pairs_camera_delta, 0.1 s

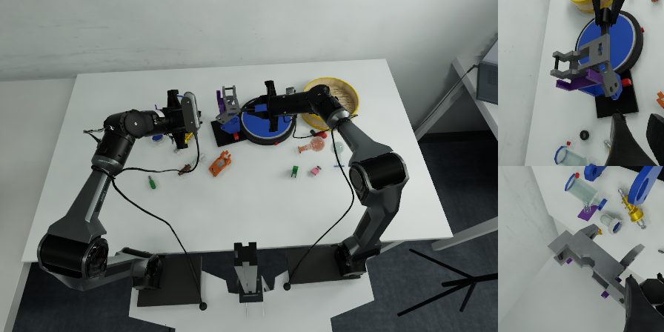R 8 -172 870, -82 -1 58, 10 98 15, 16. L -141 -130 774, 50 -21 84, 14 98 16, 20. Camera 924, -1 -46 -89

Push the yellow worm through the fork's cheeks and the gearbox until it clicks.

R: position x=-2 y=-21 z=+24 rotation rx=+6.6 ry=+0.5 rz=-4.7 grip=-16 | L: position x=+0 y=-15 z=+24 rotation rx=-7.1 ry=+6.7 rz=-7.2 grip=+1
